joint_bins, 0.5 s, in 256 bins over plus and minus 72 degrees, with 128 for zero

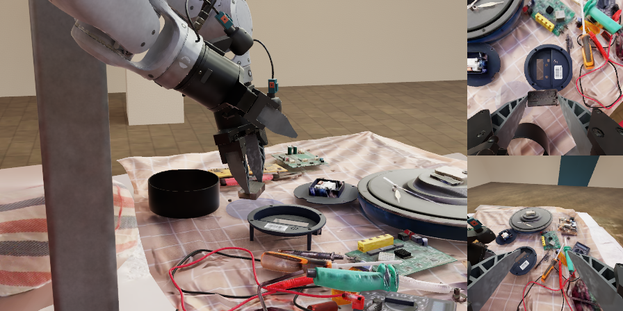R joints -121 -40 49 -106 37 -12 -33, 255 -193 208, 80 12 -59, 15 -99 0, 82. L joints 73 -78 -14 -71 -64 39 38, 251 -44 76, 21 -15 -97, -54 -84 1, 53. Camera 40 -1045 431, 17 94 -29, 98 -18 0

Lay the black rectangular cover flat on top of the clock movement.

128 128 128 128 128 128 128 254 113 128 119 150 124 128 113 38
